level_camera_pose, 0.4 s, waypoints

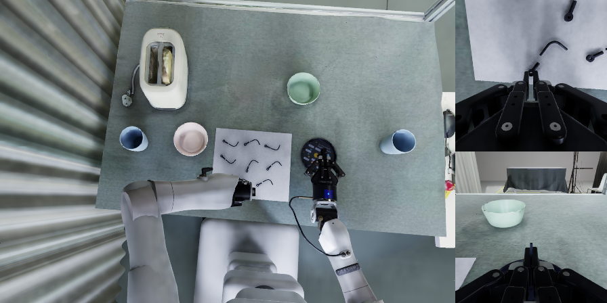R 318 989 149, 8 17 98, 100 0 -8, 4. L 23 1026 16, 0 100 -1, 100 0 1, 8. Camera 1049, 0 99 15, 100 0 0
R580747287508517598600500492004 L506757254500600499600500501008

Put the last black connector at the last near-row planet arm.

R580747287508517598600500492000 L506757255500600500600500500005
